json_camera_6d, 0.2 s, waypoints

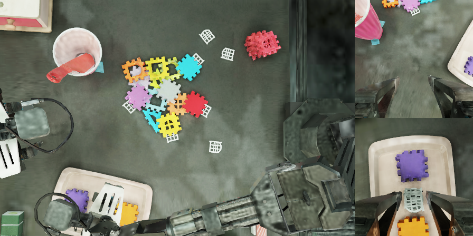R -185 205 775, -40 -5 91, 31 -95 8, 36. L -296 24 702, 24 -7 97, 30 95 -1, 51. Camera 840, 13 -4 -99
{"right": {"position": [-0.185, 0.205, 0.775], "rotation": [-0.862, -0.315, -0.397, 0.308, -0.948, 0.084], "gripper": 0.036}, "left": {"position": [-0.296, 0.024, 0.702], "rotation": [0.923, -0.289, -0.252, 0.297, 0.955, -0.008], "gripper": 0.051}}

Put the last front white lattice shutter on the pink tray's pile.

{"right": {"position": [-0.162, 0.196, 0.760], "rotation": [-0.865, -0.308, -0.396, 0.296, -0.951, 0.093], "gripper": 0.035}, "left": {"position": [-0.296, 0.023, 0.702], "rotation": [0.923, -0.292, -0.251, 0.299, 0.954, -0.008], "gripper": 0.051}}
